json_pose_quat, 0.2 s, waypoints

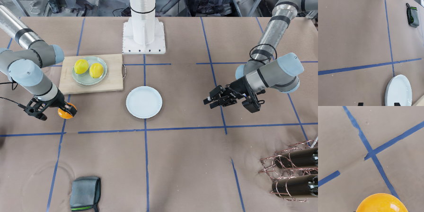R 511 -368 59, 1 0 -100, -50 -87 -1, 68. L 551 267 169, 8 -67 -73, -9 -74 67, 46. Camera 853 4 825, -42 7 -91, 6 100 5
{"right": {"position": [0.511, -0.368, 0.059], "rotation": [0.003, -0.966, 0.258, -0.003], "gripper": 0.068}, "left": {"position": [0.551, 0.267, 0.169], "rotation": [0.361, 0.931, -0.027, 0.053], "gripper": 0.046}}

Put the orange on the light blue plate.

{"right": {"position": [0.504, -0.306, 0.119], "rotation": [0.004, -0.976, 0.216, -0.003], "gripper": 0.028}}
